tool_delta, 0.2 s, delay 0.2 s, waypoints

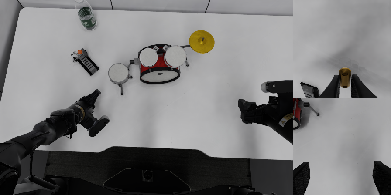R 290 590 149, -7 82 57, 99 2 10, 76. L -212 823 202, 5 89 45, -69 35 -63, 13. Camera 864, 0 96 27, 100 0 0

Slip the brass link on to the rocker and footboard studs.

R500500500500500500499 L482485499515510464487
